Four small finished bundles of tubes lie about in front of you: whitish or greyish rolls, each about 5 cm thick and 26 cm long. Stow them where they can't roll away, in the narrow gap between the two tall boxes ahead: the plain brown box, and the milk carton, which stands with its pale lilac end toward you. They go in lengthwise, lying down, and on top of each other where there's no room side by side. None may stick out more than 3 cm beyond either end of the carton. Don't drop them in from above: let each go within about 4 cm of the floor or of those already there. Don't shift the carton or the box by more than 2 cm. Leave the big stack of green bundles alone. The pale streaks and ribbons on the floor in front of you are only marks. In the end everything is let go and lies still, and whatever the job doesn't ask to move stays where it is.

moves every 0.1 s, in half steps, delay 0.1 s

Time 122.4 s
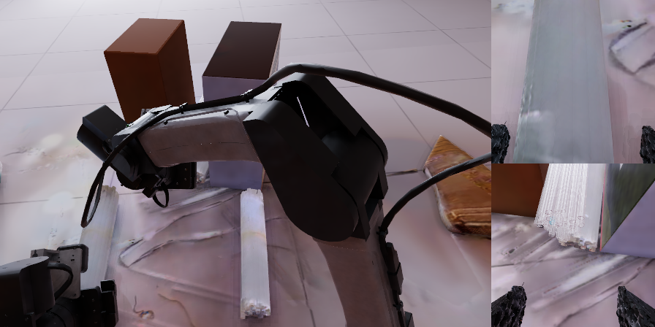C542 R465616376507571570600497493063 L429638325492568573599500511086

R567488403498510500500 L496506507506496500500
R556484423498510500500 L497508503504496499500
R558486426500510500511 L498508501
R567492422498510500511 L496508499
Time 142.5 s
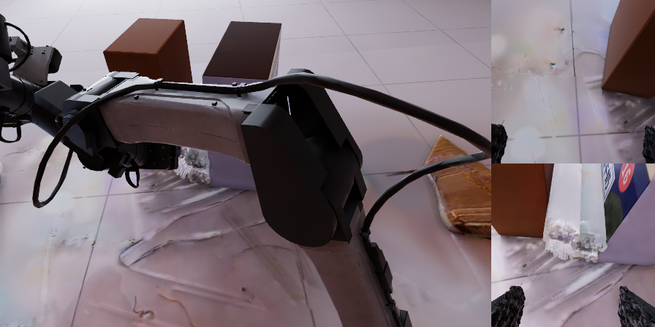C542 R461599373516565574599493486065 L413588387501571571600499500090

R518442467500504510500
R518442469500504510500
R519444474501504511500
R517446480501504511500
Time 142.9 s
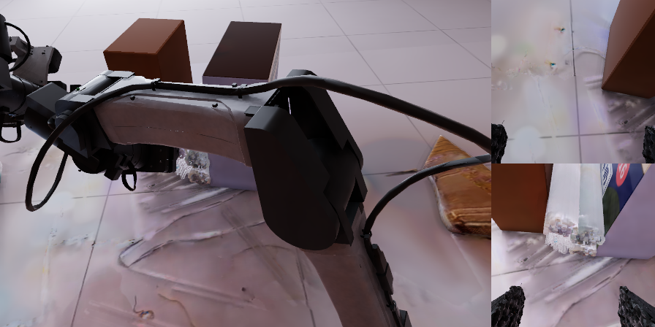C542 R461598370516566574599493486065 L413588387501571571600499500090

R516446483501504511500
R518448484501504511500
R518450486500504508500
R518450486502504509500
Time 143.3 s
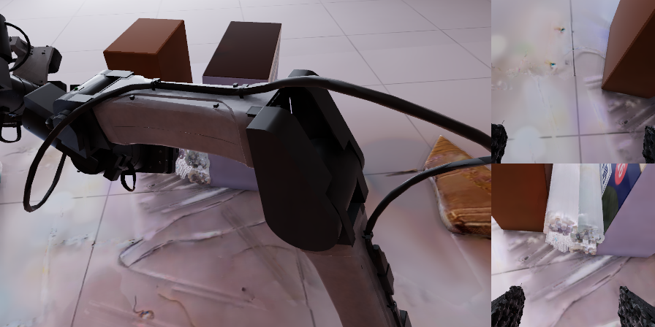C542 R461597370515566573599494485065 L413588387501571571600499500090

R515454487502502509500
R511470490
R505490495
R500508500
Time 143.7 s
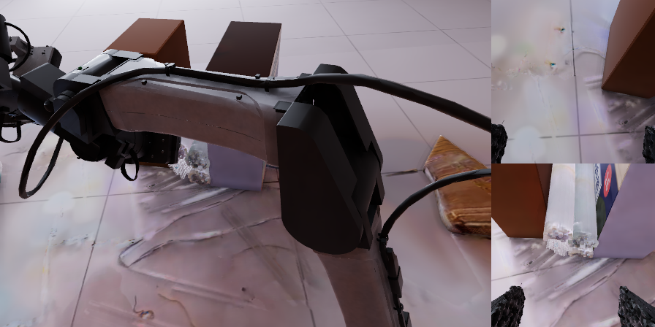C542 R463590368513565575599499484065 L413588387501571571600499500090

R498514500
R496514501
R496514501
R496514501
R496514501
R496512501
R496512501
R496512501
R496512501
R498510501
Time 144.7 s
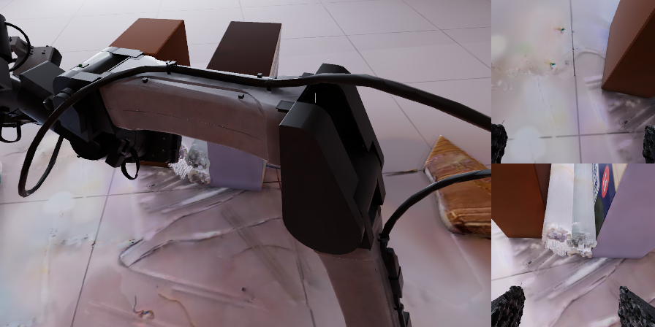C542 R464590368513566574599499484065 L413588387501571571600499500090

R498508500
hold
hold
hold
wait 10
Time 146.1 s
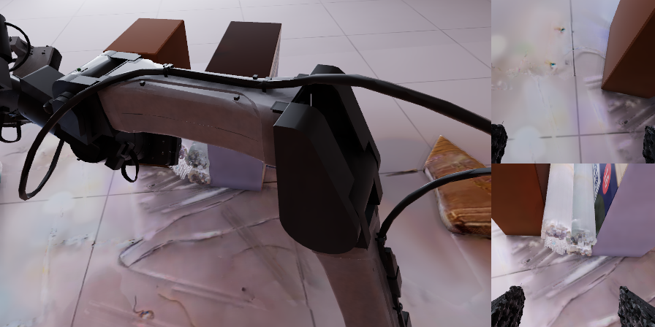C542 R464591368514566574599498484065 L413588387501571571600499500090

done
